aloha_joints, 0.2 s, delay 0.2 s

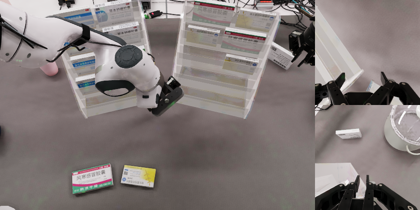R joints 12 -15 3 -145 -11 138 75, 463 -426 247, 18 -9 -98, -78 -62 -8, 20. L joints -15 43 -33 -109 54 161 59, 446 -9 54, 21 -28 -94, -53 77 -35, 89. Camera -23 2 799, 52 3 -86, 0 -100 -4
[-0.259, 0.753, -0.575, -1.909, 0.951, 2.804, 1.025, 1.00, 0.202, -0.268, 0.054, -2.523, -0.192, 2.403, 1.307, 0.23]

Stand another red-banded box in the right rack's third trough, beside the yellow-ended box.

[-0.262, 0.778, -0.574, -1.892, 0.947, 2.799, 1.035, 1.00, 0.213, -0.119, -0.060, -2.431, -0.149, 2.452, 0.803, 0.23]
